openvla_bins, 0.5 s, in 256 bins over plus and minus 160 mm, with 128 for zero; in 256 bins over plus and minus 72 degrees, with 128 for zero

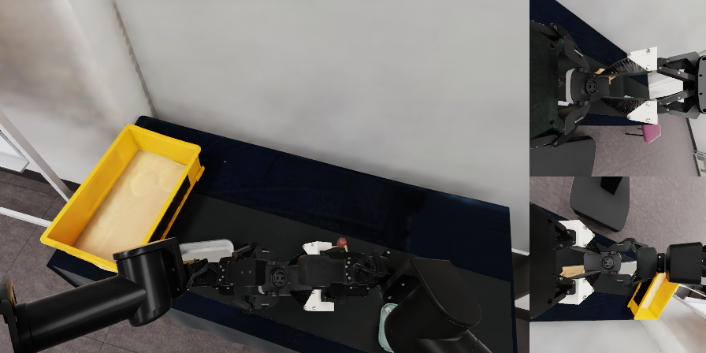R 67 233 864, -43 27 86, 2 -95 30, 52. L 35 238 875, 72 22 66, -1 95 -31, 76. Camera 1058, 0 -53 -84

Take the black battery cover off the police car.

126 129 131 128 128 128 160 128 128 128 128 128 128 110
